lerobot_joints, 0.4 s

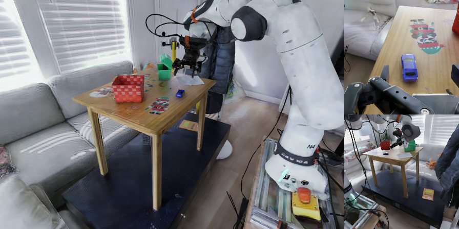R joints 6 33 -47 -91 59 61 36, 530 -84 80, -14 87 -47, 99 17 1, 87. Camera 145 670 366, 44 -73 -52, -86 -51 1
{"j1.pos": 5.6, "j2.pos": 32.9, "j3.pos": -46.9, "j4.pos": -90.9, "j5.pos": 59.4, "j6.pos": 60.6, "j7.pos": 36.0, "grip.pos": 100}

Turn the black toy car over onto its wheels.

{"j1.pos": 5.2, "j2.pos": 32.6, "j3.pos": -46.9, "j4.pos": -89.9, "j5.pos": 58.7, "j6.pos": 59.3, "j7.pos": 37.1, "grip.pos": 100}
